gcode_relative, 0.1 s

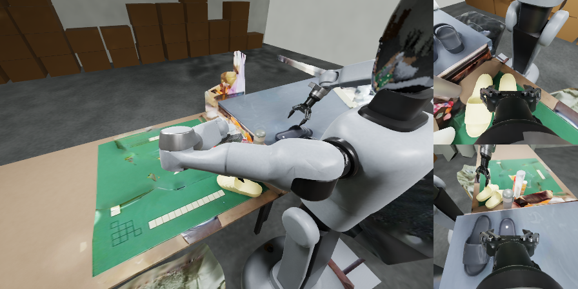R 466 -329 231, 10 54 -83, 98 -19 -1, 101. L 330 104 120, -44 -35 -83, -63 78 0, 102. Camera -138 544 850, 67 -37 -64, -49 -87 0

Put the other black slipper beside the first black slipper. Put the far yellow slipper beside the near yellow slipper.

T1 G91 G1 X-0.6 Y0.3 Z-0.9 A0.0 B0.0 C0.0 S101.8
T2 G91 G1 X-0.5 Y0.2 Z-1.4 A0.0 B0.0 C0.0 S101.8
